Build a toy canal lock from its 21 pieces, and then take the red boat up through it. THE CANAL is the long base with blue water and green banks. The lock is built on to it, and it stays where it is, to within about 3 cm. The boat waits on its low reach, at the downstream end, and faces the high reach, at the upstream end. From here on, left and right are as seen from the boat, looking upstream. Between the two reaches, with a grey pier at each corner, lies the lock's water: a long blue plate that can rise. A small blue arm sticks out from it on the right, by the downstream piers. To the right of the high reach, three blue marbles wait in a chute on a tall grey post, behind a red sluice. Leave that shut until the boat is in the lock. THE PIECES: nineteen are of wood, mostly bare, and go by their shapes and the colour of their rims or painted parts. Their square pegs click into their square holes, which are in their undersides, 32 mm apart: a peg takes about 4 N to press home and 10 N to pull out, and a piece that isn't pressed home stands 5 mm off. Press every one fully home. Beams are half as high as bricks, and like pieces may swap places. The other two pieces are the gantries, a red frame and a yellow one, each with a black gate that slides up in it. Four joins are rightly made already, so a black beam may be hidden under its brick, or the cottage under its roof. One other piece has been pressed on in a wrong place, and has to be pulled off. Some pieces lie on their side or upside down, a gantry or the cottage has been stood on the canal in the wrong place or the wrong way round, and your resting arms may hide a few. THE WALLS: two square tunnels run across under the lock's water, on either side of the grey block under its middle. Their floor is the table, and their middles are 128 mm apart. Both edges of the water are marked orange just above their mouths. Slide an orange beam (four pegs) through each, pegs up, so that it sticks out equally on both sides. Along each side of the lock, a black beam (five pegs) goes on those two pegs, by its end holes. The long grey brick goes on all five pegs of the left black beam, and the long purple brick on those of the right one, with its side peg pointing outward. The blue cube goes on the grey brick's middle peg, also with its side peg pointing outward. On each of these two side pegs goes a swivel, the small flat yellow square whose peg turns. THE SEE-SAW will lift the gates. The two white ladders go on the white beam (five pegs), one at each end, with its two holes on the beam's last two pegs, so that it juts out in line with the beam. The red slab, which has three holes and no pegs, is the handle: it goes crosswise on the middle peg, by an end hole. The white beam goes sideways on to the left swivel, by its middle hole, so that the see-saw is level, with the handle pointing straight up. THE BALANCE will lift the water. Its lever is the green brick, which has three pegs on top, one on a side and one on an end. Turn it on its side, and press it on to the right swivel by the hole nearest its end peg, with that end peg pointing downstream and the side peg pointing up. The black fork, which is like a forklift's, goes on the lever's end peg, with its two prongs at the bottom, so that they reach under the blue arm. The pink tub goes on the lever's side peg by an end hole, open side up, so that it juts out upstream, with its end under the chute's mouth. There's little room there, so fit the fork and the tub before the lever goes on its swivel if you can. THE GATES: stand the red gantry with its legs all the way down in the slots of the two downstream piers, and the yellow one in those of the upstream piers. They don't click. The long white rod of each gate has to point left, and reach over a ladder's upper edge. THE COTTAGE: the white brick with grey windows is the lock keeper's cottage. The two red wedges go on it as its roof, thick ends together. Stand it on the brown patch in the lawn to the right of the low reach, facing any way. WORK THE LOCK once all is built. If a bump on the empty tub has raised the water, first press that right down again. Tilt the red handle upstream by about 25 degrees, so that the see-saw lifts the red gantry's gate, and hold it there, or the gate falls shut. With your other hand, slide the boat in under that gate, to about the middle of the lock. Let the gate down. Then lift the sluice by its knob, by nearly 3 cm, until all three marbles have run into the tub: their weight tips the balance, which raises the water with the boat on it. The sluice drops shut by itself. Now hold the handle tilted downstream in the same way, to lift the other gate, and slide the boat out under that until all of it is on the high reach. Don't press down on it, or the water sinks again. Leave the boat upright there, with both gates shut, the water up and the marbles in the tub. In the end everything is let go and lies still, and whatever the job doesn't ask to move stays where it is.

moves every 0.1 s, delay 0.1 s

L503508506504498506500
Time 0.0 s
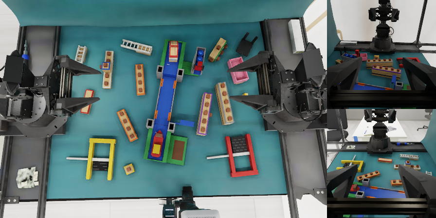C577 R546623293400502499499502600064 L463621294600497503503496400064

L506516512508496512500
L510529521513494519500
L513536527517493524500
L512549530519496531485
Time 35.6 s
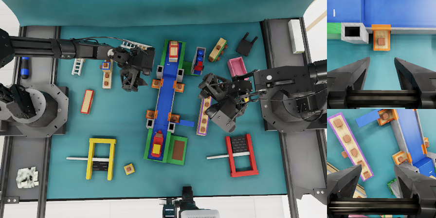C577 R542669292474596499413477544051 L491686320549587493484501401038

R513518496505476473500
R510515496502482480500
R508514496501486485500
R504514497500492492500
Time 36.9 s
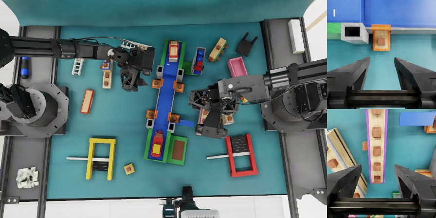C577 R545680292501600499402501521051 L491686320549587493484501401038

R501497499
R501497499
R500498500
hold
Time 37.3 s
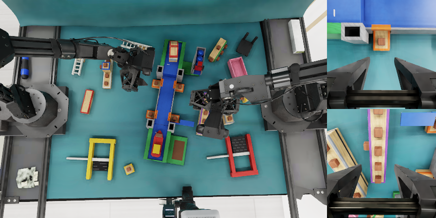C577 R545680291500600499402500521051 L491686320549587493484501401038

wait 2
R501509501
R501517502
R501524502
R501528502
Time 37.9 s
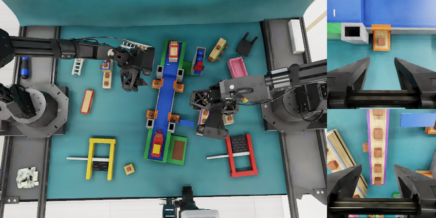C577 R545684291499600499402499521051 L491686320549587493484501401038

R501525502
R502521502
R501514501
R501508502
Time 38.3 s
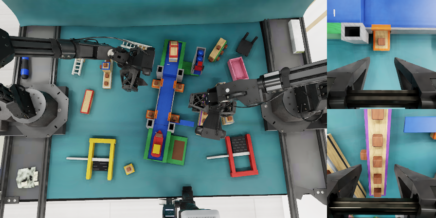C577 R545689291499600499402499521051 L491686320549587493484501401038

R502506502
R502505502
R502505502
R501505502
R501504501
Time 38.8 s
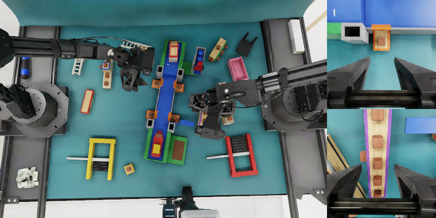C577 R545690291499600499402500521051 L491686320549587493484501401038

R501502501
hold
hold
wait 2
R500500501500501500465
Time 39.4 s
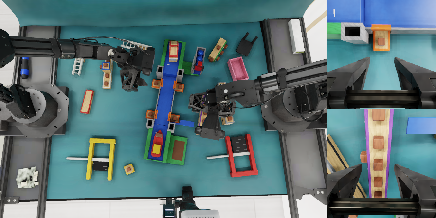C577 R546690291500600499402500521051 L491686320549587493484501401038

R499500501500501500465
R500500500500501500478
R500500500500500500486
R500500500500500500486
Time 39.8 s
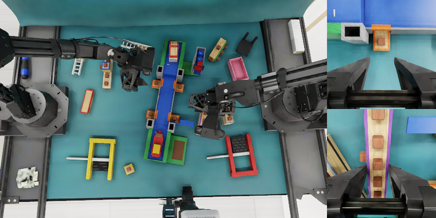C577 R546690292500600499402500521031 L491686320549587493484501401038

R499500499500501500486
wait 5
R500491500 L491495498
R500482500 L481491498501499500500
R498477501 L472492495
R491474500 L467497492
R488478500500500503490 L471501493
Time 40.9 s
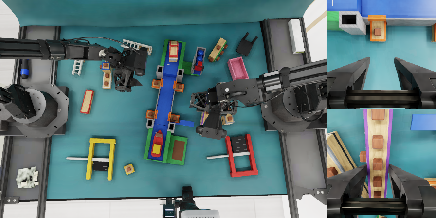C577 R547686292503600499402503521031 L483683319549587494484502401038

R487481501500500503490 L477502494
R488482501500500503490 L486503497
R487482501500500503490 L493503498
R488482501500500503490 L498503500
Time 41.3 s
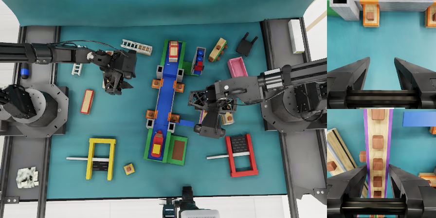C577 R545683292503600499402503522031 L477683317550587494485502401038

R488482502500500504490 L499503500
R487480502500499504490 L499503500
R485477503500499504490 L498503500
R478472505500499503490 L498503500
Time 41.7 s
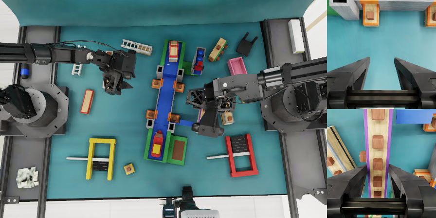C577 R543680293503600500402503521031 L477683317550587494485502401038

R471467509501500503490 L499502500
R461469516502500503490 L499502500
R454474521502499502490
R455482522502499501490
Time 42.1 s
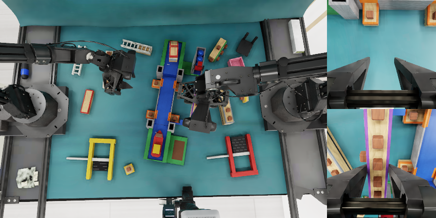C577 R530671299502600502402502520031 L477684317549587494485502401038

R459488522
R473503515
R484515508501500502490
R491519503
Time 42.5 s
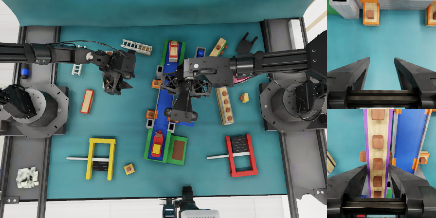C577 R523673304503600503402502520031 L477684317549587494485502401038

R494517500
R497509499
R498502499
R499498499
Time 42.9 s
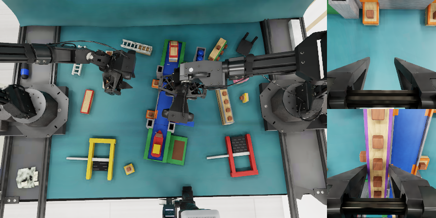C577 R521678304502600503402502519031 L477684317549587494485502401038

R498496499
R498496499
R498496499
R498496499
R498496499
R499496499
R499496499
R499496499
R498496499
R498496499
R499497500
R499497500
R499498499
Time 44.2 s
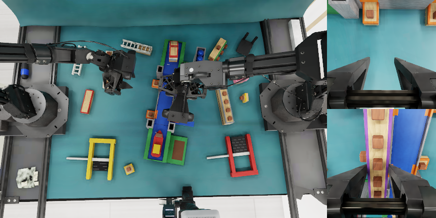C577 R521678304502600503402501520031 L477684317549587494485502401038

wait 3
R499503499
R500506499
R500509499
R500511498
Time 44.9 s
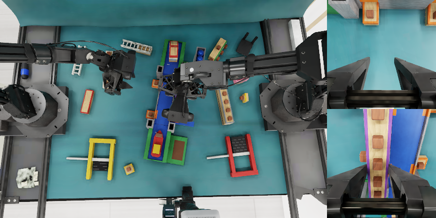C577 R520678304500600503402499520031 L477684317549587494485502401038

R501513497
R502516497
R504516497
R505515498500500497490
